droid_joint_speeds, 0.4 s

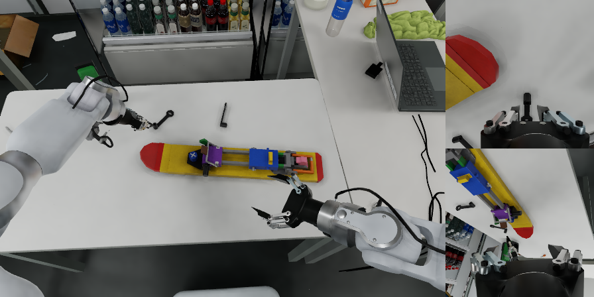R joints 67 22 -113 137 -99 16 -9, 403 -61 225, 52 65 -56, -84 50 -19, 82. L joints -34 -59 106 -49 86 -26 -33, 717 271 53, 38 -33 -87, 63 77 -2, 29. Camera 168 37 896, 47 -1 -88, -3 -100 0

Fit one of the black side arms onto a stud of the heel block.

[0.00, 0.00, 0.00, 0.00, 0.00, 0.00, 0.00, 0.08, 0.14, -0.11, -0.02, 0.18, -0.02, 0.04, -0.03, 0.67]
